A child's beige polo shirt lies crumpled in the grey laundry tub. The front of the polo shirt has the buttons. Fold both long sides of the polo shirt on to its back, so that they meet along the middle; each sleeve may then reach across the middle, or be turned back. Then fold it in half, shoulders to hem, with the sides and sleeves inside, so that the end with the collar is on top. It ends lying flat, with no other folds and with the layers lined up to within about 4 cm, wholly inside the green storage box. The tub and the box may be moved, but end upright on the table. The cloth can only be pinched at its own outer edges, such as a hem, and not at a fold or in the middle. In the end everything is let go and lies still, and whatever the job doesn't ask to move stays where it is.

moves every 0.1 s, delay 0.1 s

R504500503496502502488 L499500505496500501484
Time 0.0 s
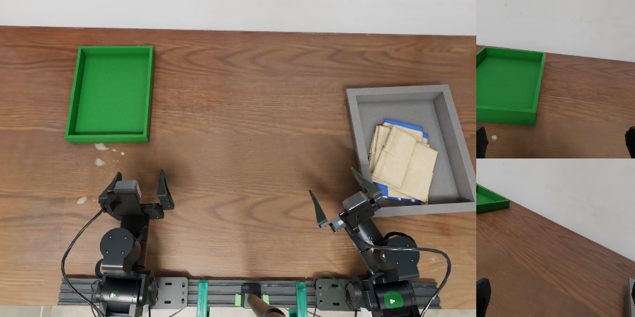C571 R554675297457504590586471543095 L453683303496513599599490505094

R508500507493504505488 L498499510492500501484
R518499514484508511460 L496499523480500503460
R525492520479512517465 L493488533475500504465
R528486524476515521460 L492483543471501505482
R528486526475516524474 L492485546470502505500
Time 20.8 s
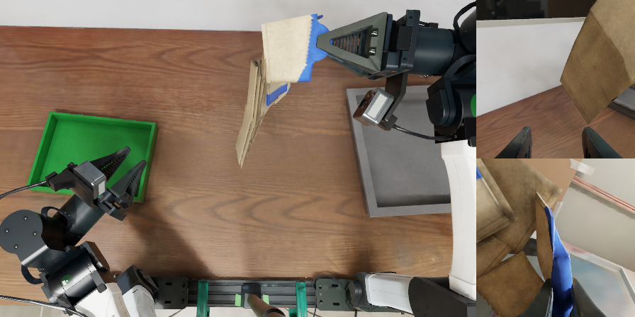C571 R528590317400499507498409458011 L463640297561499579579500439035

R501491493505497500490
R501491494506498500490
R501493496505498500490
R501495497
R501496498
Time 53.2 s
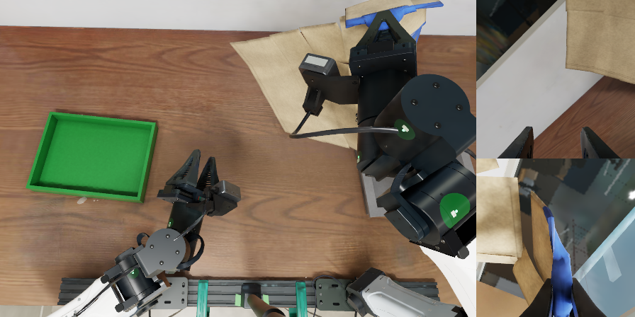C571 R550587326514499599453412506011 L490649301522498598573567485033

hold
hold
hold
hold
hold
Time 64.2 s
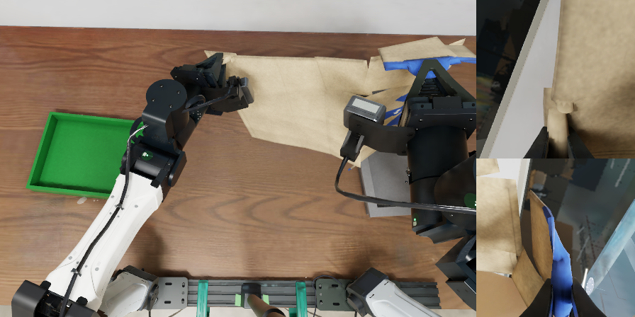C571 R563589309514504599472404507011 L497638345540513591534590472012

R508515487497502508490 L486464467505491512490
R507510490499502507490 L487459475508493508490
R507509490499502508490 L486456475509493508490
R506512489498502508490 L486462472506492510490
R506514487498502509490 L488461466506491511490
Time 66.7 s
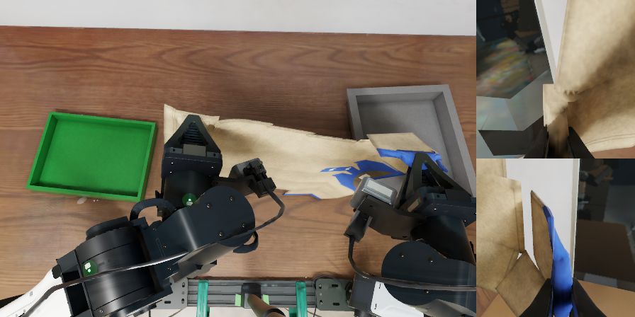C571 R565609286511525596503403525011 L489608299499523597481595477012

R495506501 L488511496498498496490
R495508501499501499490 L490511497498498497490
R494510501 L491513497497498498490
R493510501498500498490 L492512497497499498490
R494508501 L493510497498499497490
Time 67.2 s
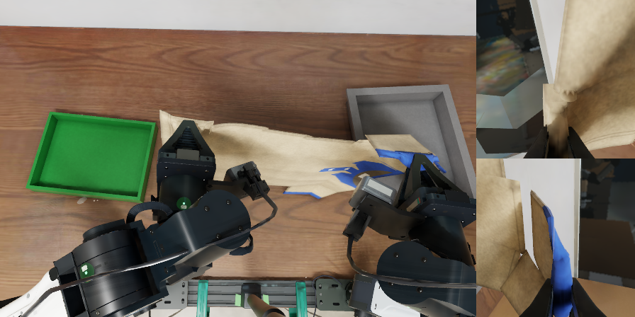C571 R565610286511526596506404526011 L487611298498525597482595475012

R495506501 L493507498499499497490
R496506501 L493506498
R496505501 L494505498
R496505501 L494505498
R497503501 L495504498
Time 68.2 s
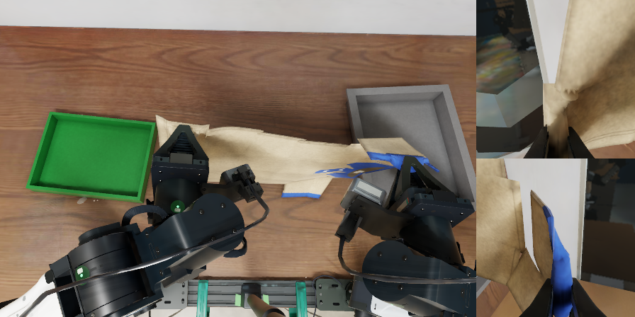C571 R563612286511528595504404528011 L485613298498526597485596474012

R501498501
R502498500
R502498500
hold
hold
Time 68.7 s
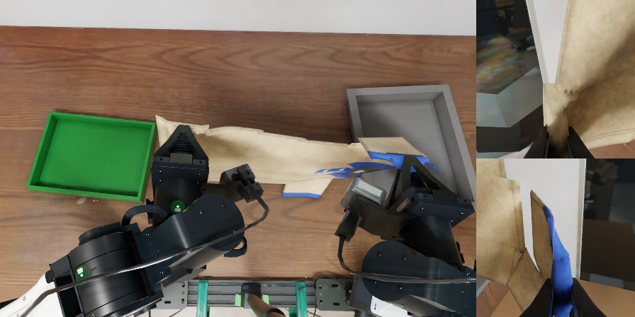C571 R563612287511528595504404527011 L485613298498526597485596474012

hold
hold
hold
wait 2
R495511517494500499490 L495515515494500500490
R490521534489499499490 L490530529489499499490
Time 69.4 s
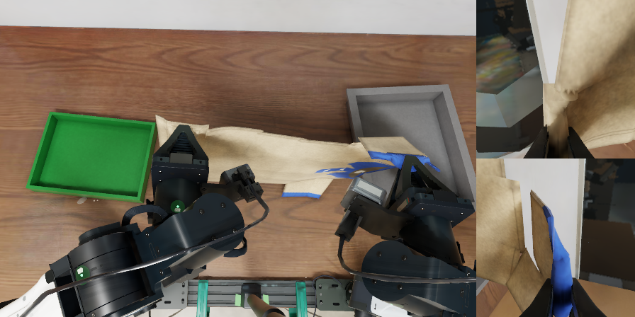C571 R563611289513526596511404525011 L484614299496527596487595473012

R484538551481493489490 L489544544484501499490
R475550560474485485490 L494552552480504498490
R470552566473482489490 L499554558479507498490
R464554571473481493490 L504555561479509497490
R466550571475483497490 L506556562479510496490
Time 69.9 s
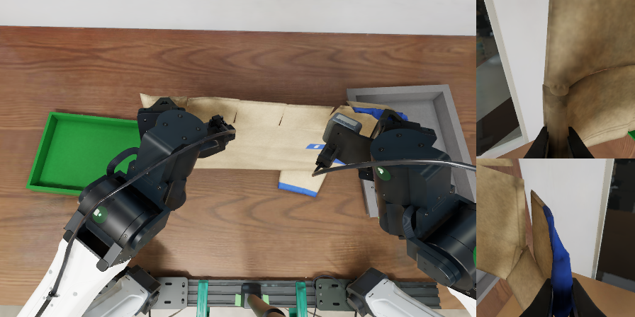C571 R561627315521548585501413549011 L474632322488548587494587451012

R469539570480485501490 L506553562480509495490
R472529570485488504490 L506546562484508494490
R474529570486490504490 L506538565487507493490
R476533570487492504490 L504535565490507493490
R478536569488493503490 L503536566491506493490
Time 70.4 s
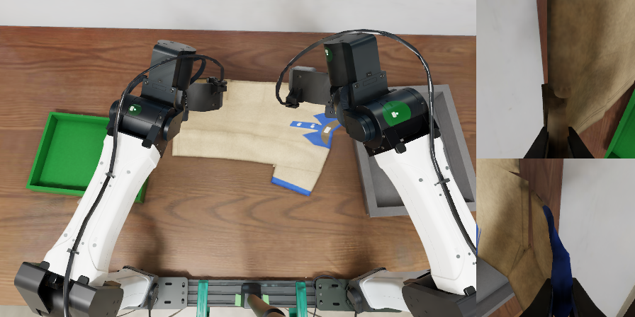C571 R553645346517568571494429570011 L471658348491571570496570428012

R481537565488494503490 L504537563492505494490
R482537562489495502490 L505538561492505494490
R483538557491495502490 L504539555493505494490
R484539553492496502490 L503540550493504494490
R487540545496497503490 L504541545494504495490
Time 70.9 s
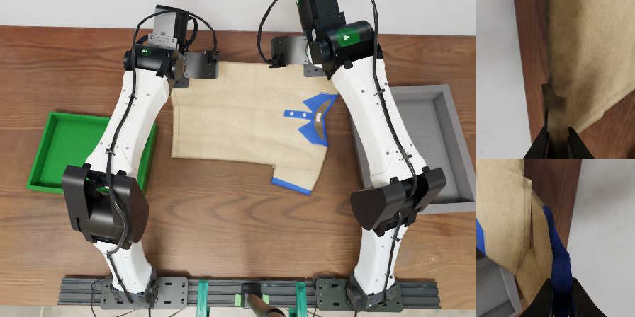C571 R549662371520579558490443581011 L469679371496582558500558418012

R489541541502498504490 L505540543496504495490
R492538530501498504490 L506537536497504496490
R494538521497499504490 L507533530498504497490
R495540516494498503490 L507525521499504498490
R495535513495498504490 L507519516499503498490
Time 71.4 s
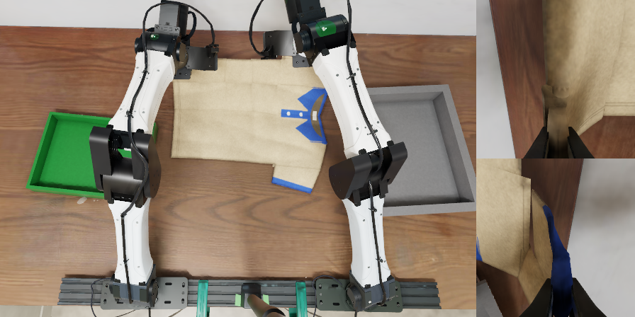C571 R548678383521579558490443581011 L469696384498586551501551414012

R495519508497498504490 L506508512501503498490
R494505505500498505490 L505501509502503498490
R494501504500498505490 L505498507502503499490
R494503503500498505490 L505498507502502499490
R494502503500498505490 L505498507502502499490
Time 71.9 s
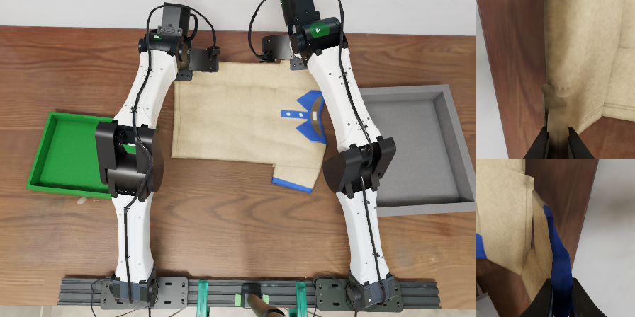C571 R548681384521580556491445583011 L469699385499586550500550414012

R494505502499498505490 L505498507502502499490
R495504501499498504490 L505499506
R497504501499499503490 L504501504
R498503501 L503501502
R499502501 L502500501
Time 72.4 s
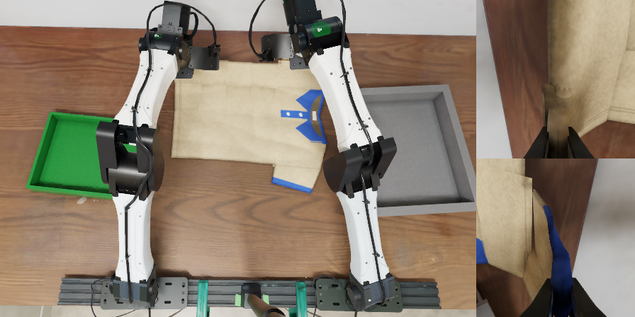C571 R546682385517581556491444583011 L470699386500586551500551414012

L502499501
hold
hold
hold
hold
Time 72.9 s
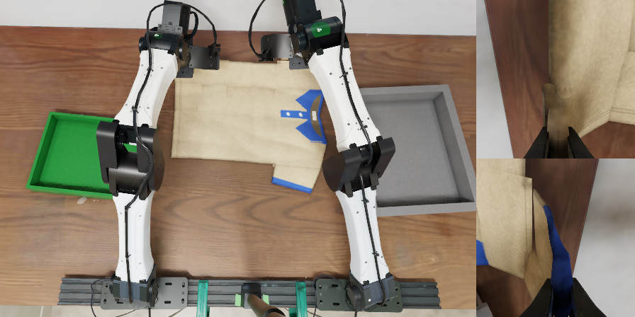C571 R546682385516581556491444583011 L470698387500585552499552415012

hold
hold
hold
hold
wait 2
R502494498502500500490 L501493500502500500490
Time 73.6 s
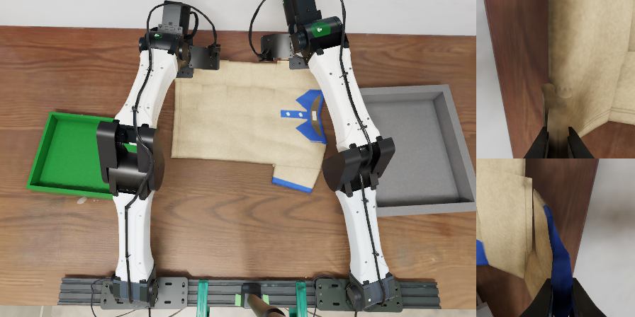C571 R546682385516581556491445583011 L470698387500585552499552415012

R504488496504500500490 L503485499504501500490
R510469489509501501490 L507464498510501501490
R514439485516501502490 L510445494514502502490
R518417481521502503490 L514424490518503503490
R515431484516502501490 L510431491515502503490
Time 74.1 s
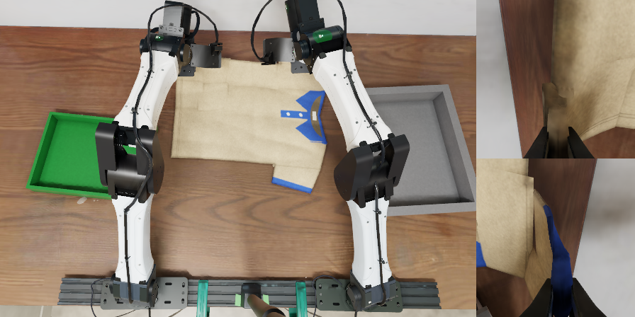C571 R549677384514575564494436577011 L473691388502580560498560420012

R516440483515502500490 L508429490516501504490
R518448483516503500490 L507432490517500505490
R521444479517503500490 L508428489519500505490
R524431477520504500490 L511419487521501505490
R524423476522504501490 L510414486521500505490
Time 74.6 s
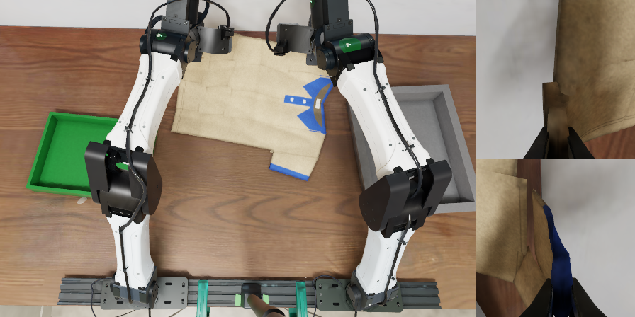C571 R554657380514561578498421561011 L480665388504563578493578437012

R523426476521504501490 L509414486521500505490
R522432476520504501490 L509415487522500505490
R522436476519504500490 L509409489524500505490
R516457480513503500490 L503427488518499504490
R517455480514503500490 L502423487519498503490
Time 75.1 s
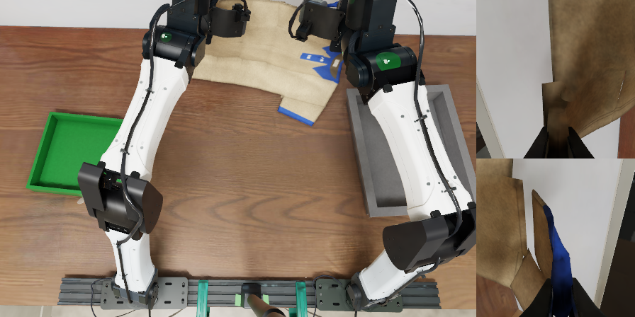C571 R561631374515539591502408539011 L487640387505543590487590457012

R517450479516503500490 L504418486520498503490
R520441476518504501490 L508408486523499503490
R516452478514503501490 L504426486519499502490
R515453478515503501490 L502436488518499502490
R514454480516503501490 L502442489517498503490
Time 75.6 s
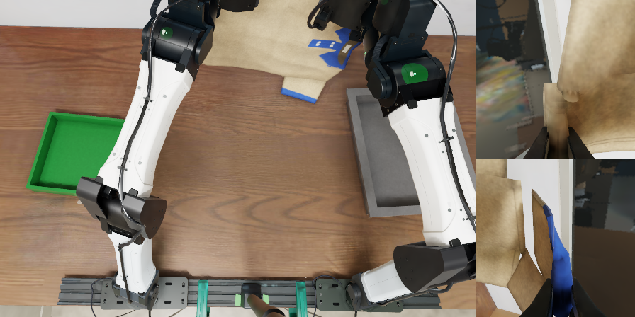C571 R566615371516521596505402521011 L492617386507522597484597479012

R510468482512503501490 L500451490514498502490
R506481484508503500490 L496470493509498502490
R501497488503502499490 L490500497502497501490
R498505491 L488510498500496501490
R498506492500501499490 L488516497497497501490
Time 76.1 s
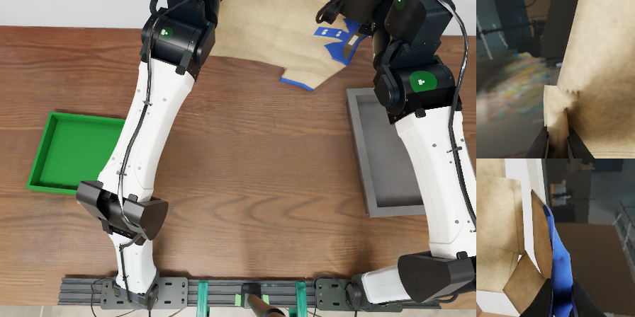C571 R568611370518514597505401513011 L494609386508511599483598490012

R497503491 L486506493499497500490
R496500491 L485495491501497499490
R496500491501501499490 L484491489502497498490
R496499491 L484489488502497498490
R496499491 L484489488502497498490
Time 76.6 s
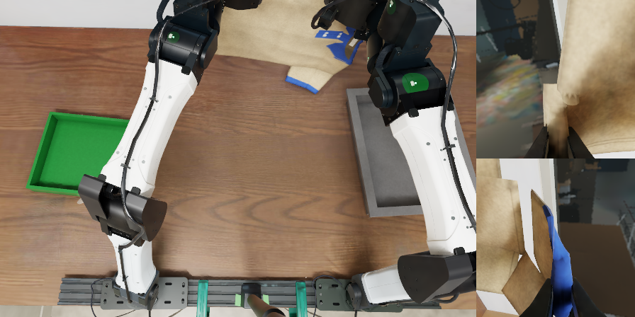C571 R567614370518516597505401515011 L493617387507516598481597486012

R495501492 L484490489502497498490
R495501492501501499490 L484490490502497497490
R497498491 L486488489502497497490
R498497491 L487485489502498497490
R499497492 L488483488503498497490
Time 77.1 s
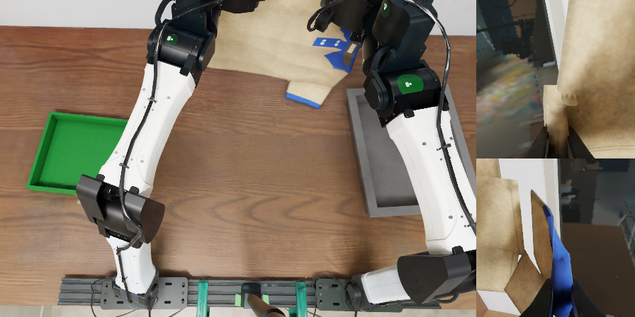C571 R566616370518516597504401516011 L492619387507517598481597485012

R498496492 L488482488503498497490
R498496492 L488483488503498497490
R498496492 L490484490503498498490
R499494492 L494489494
R501492492 L498497498
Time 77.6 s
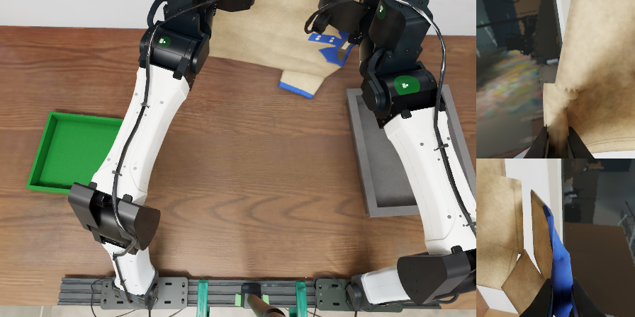C571 R565617370518517597504401517011 L489613384506513599484598488012

R501491493 L500504501
R501494496 L500506502
L500504502
R499503502 L500503501
R499503502 L500502501
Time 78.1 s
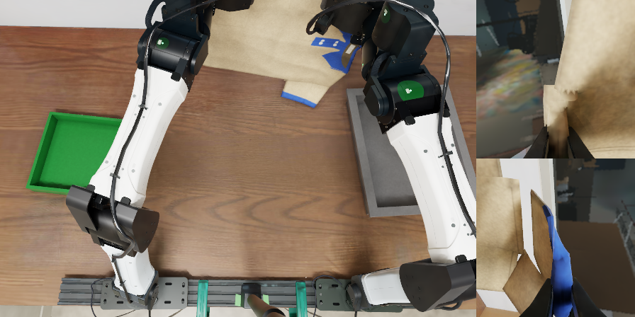C571 R566614368519514597504401514011 L489614384506514599484598487012

R499503502 L500502501
R499503502
R499503502
R499503502
R499503502
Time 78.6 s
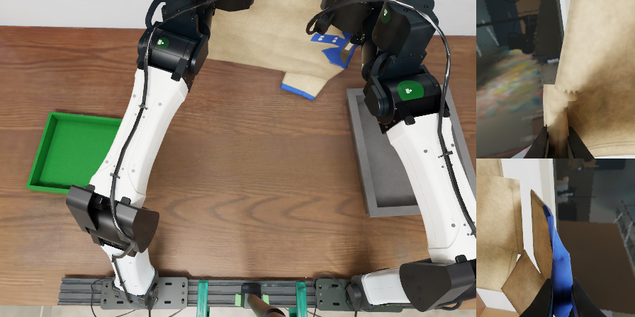C571 R566614368519514597504401514011 L489614384506514599484598487012

R499502502
R500502502
R500502502
R500502501
R500502501
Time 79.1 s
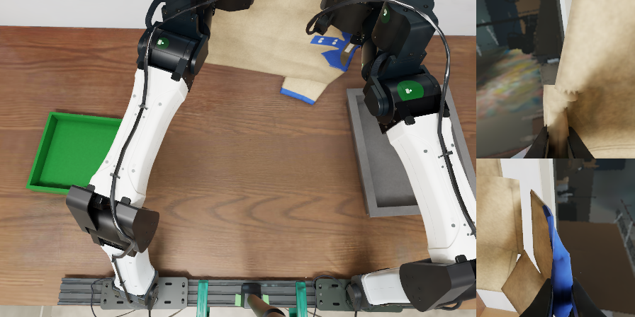C571 R566614368519514597504401514011 L489614384505514599484598487012

R500502501
R500502501
R500502501
R500502501
R500502501
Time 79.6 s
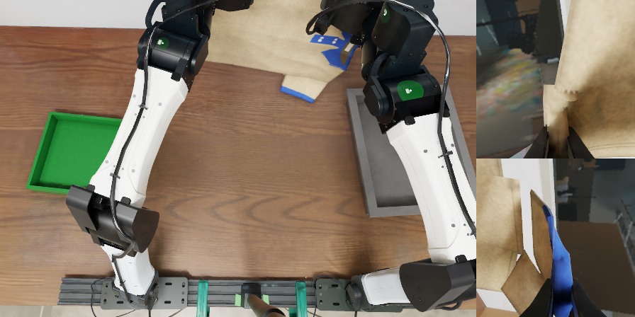C571 R566614368519514597504401514011 L489614384505514599484598487012

R500502501
hold
hold
hold
hold
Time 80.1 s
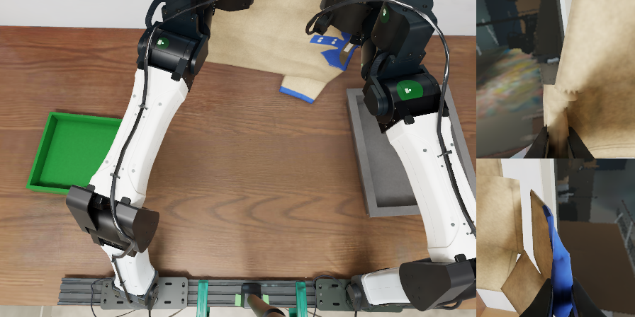C571 R566614368519514597504401514011 L489614384505514599484598487012

hold
hold
hold
hold
hold
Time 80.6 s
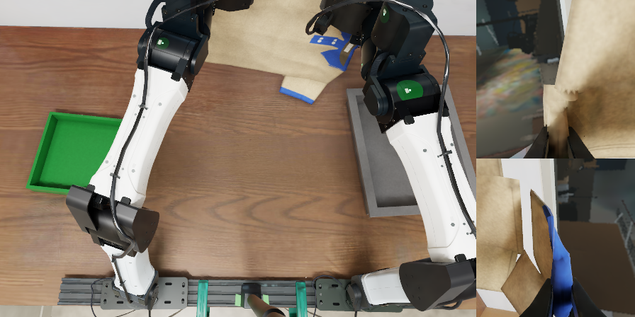C571 R566614368519514597504401514011 L489614384505514599484598487012

hold
hold
hold
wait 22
R494511488496499500490 L494515486496500499490
R488522475492499499490 L488530472492499498490
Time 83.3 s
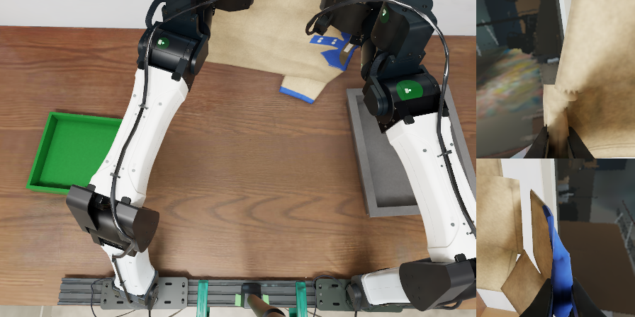C571 R566616368519516597504401515011 L489616384505515599483598486012

R482529456489498499490 L481541452488498497490
R481519441491499500490 L477530437491498495490
R485509434492500501490 L476519429492497493490
R489509435492502501490 L477517428492497493490
R491514438491503501490 L480525430490497493490
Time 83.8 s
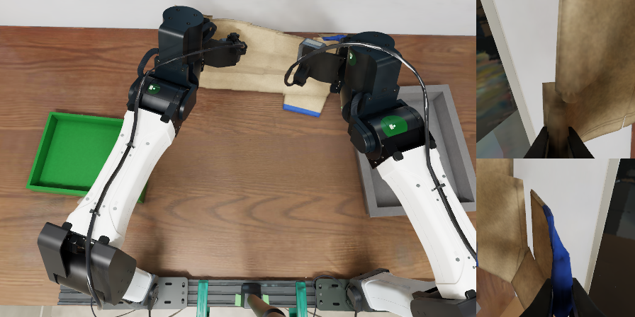C571 R556634348514538591497408539011 L481638362503536593483592465012

R491519440491503501490 L483533432488497494490
R492521441490504501490 L485538433486497494490
R493521442489504501490 L486539433486497494490
R493521445488505502490 L488540434485498493490
R493523448488506503490 L490541435484498493490
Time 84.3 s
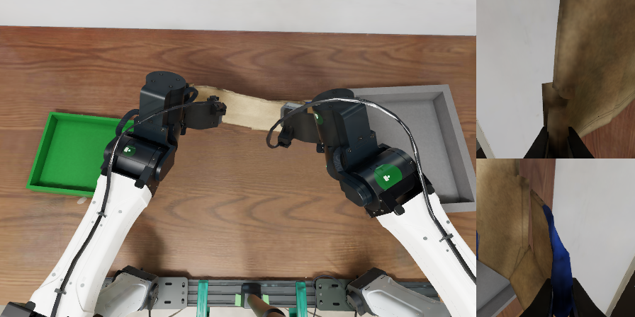C571 R550648322515559579490421561011 L472657334499557582487581443012

R494524452488506503490 L493542439483498493490
R494526455488506503490 L495544442483499493490
R494528457487508504490 L497546448482500492490
R493531458486509504490 L498548452482500492490
R493536460485509505490 L501548456481500493490
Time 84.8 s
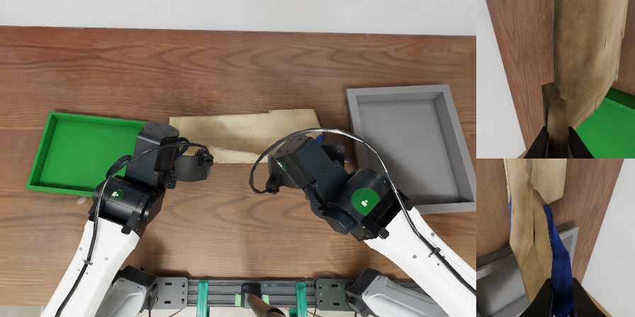C571 R546662302519576562490439578011 L467676311499577564491564424012

R492541462484509505490 L501548458481500493490
R494540467484508505490 L503543465483499494490
R495537471484507505490 L503539470484499495490
R497530478486506504490 L503531478486499496490
R498524483488504504490 L504527483488499496490
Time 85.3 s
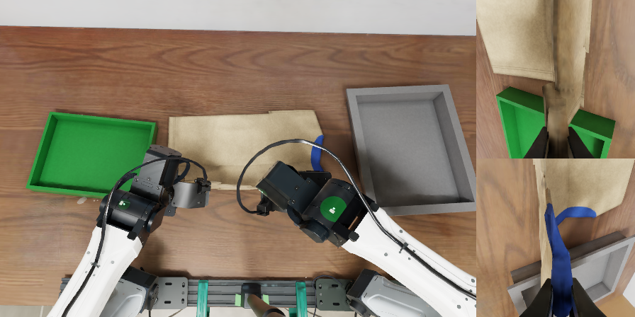C571 R545678291521588543498456590011 L466693299500589545492545411012

R498514489492503503490 L503518488492499496490
R499507493496502502490 L503511491495499496490
R499502496498502502490 L503506494497499497490
R500501497 L502505494497499497490
R500501498 L502505494497499497490
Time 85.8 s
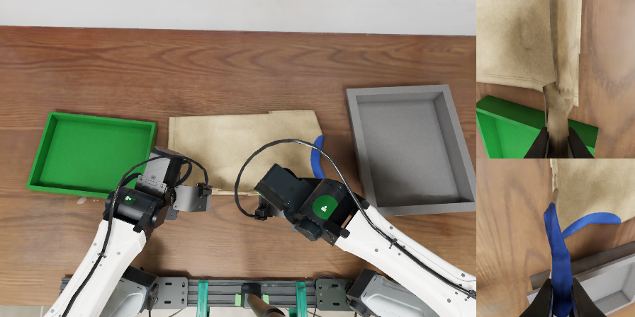C571 R544681288520591537500462592011 L467696297500592540493540409012

R500500498 L502504494498500497490
L502503495498500497490
L501502496
L501500498
hold
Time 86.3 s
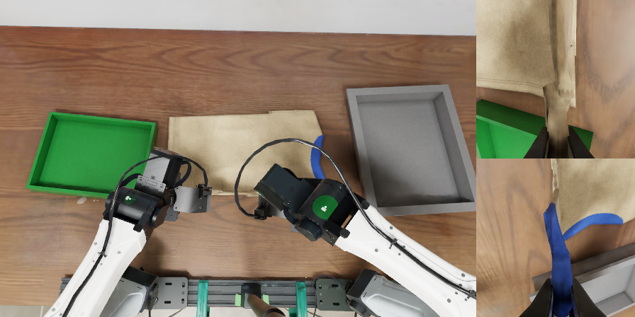C571 R544682288520591537502462593011 L467697296503592538494538408012

hold
hold
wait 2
R501499504498500500490 L499499501498500501490
R501499508496500500490 L499499501496500501490
R500497519490499500490 L501497505490500501490
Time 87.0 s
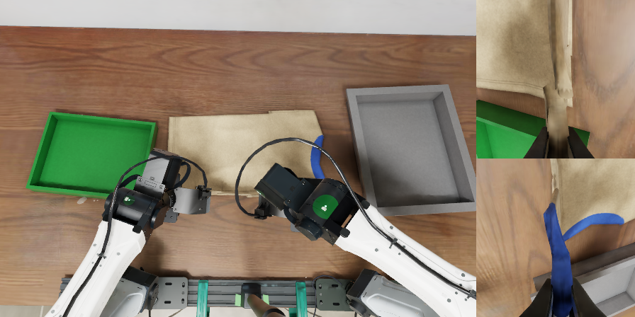C571 R545682288520592535503464593011 L467698294502594535494535407012

R497493529485498501490 L503493510487500500490
R494492538483497503490 L505489518486501499490
R493494540481495504490 L505490520485502499490
R493498541482492505490 L506494525487503499490
R493502543484491506490 L507497530489503499490
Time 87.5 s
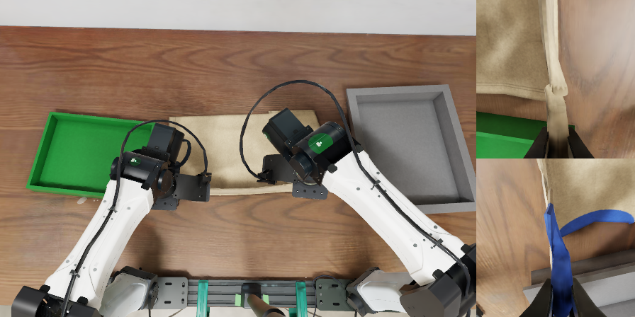C571 R546682303523597511508487599011 L466698298500599511497511401012

R494502533489490505490 L506498525493503499490
R494506533493490505490 L505502526496503499490
R496509535495490505490 L504506527497503499490
R497509532496492504490 L504506525498503499490
R498516531498493503490 L504511525499503499490
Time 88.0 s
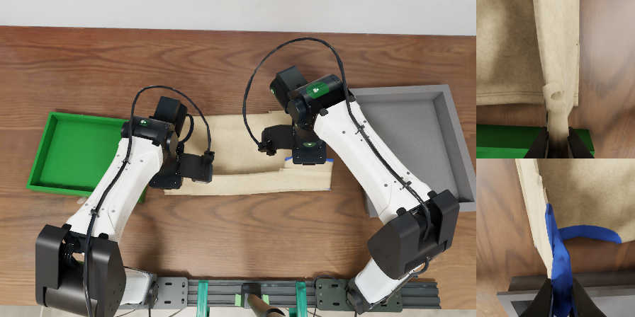C571 R546686316519598500502499600011 L467701306499600500497500400012

R497518530500493503490 L504513526501503499490
R497518530501494503490 L504515526502503499490
R498517524500495502490 L503516523502503499490
R497515520501495502490 L503514520502503499490
R496512517501496502490 L503513517
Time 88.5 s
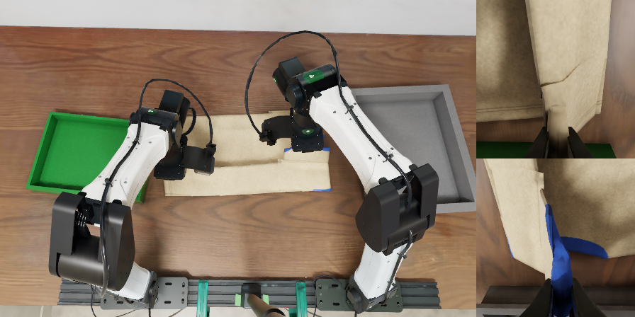C571 R547694324518598499498501600011 L468708312500600500496500400012

R497511514501497502490 L503511515
R498510512501498502490 L503509513
R498509511501498502490 L502508512
R499507508 L502506511
R499509507 L502506510
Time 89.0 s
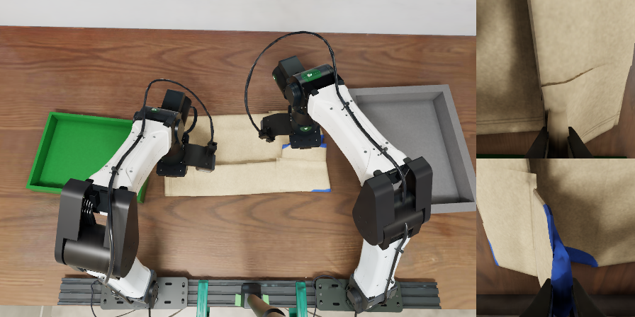C571 R546697327517599501497500600011 L468712314500600500496500400012

R499511507 L502507510
R499512507 L502508510
R499510504 L502507508
R500508502 L502505507
R500507501 L502504506
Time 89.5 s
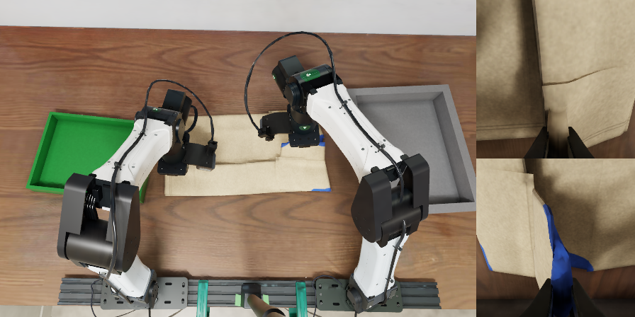C571 R546699329516599502497499600011 L468713316500600500496500400012

R500507502 L502503506
R500507502 L502503506
R500507502 L502503506
R500506501 L502501505
R500503501 L502499505
L501498505
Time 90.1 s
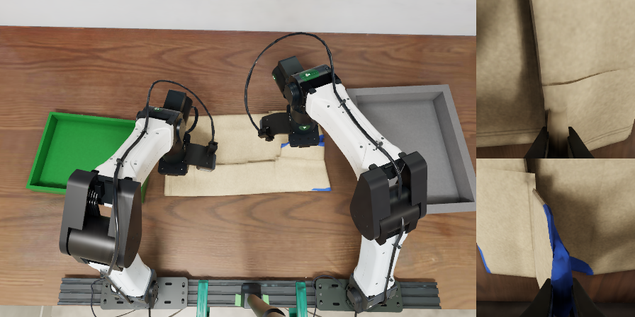C571 R546700329516599501496500600011 L468714316500600500494500400012

L501499503
hold
hold
hold
R500500500500500500516 L500500501500499500515
R500500500500500500516 L500500500500499500515
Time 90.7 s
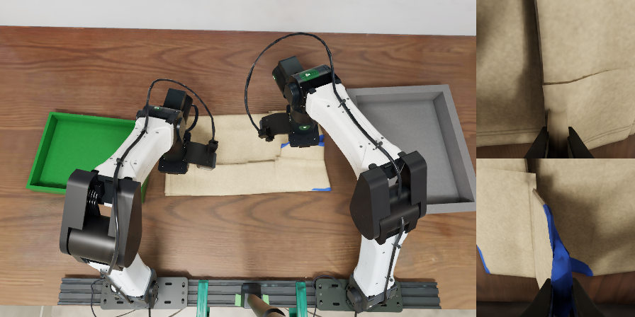C571 R546701329516599500495500600014 L469714317501600501494501400014

R500500500500500500512 L500500500500500500512
hold
hold
hold
hold
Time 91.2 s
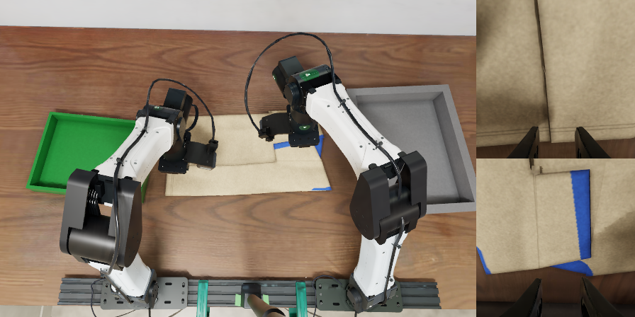C571 R546701329516599500495500600026 L469714317501600501494501400025

hold
R500500503500500502500 L500500503
R500500507500500504500 L500500507
R501496515500500507500 L501496515
R499490523500500511500 L501493520
